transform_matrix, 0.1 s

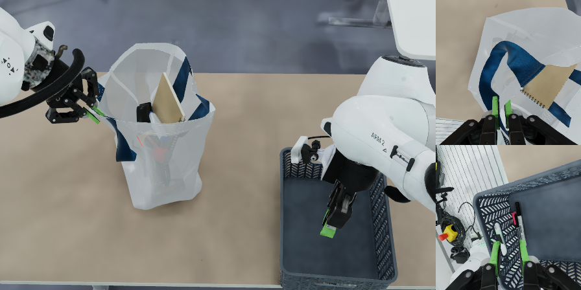R 310 -235 176, -39 25 -89, 85 -26 -45, 23. L 535 230 228, 9 -43 -90, 66 -65 38, 7. Camera -97 -26 1045, 56 0 -83, 0 -100 0
right matrix: 0.341 0.855 -0.391 0.310 0.933 -0.259 0.249 -0.235 0.112 -0.450 -0.886 0.176; gripper: 0.023
left matrix: 0.748 0.657 0.094 0.535 0.626 -0.650 -0.431 0.230 -0.222 0.381 -0.898 0.228; gripper: 0.007

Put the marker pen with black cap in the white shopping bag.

right matrix: 0.292 0.868 -0.401 0.295 0.950 -0.218 0.222 -0.250 0.105 -0.446 -0.889 0.146
left matrix: 0.748 0.657 0.094 0.535 0.626 -0.650 -0.431 0.230 -0.222 0.381 -0.897 0.228; gripper: 0.000
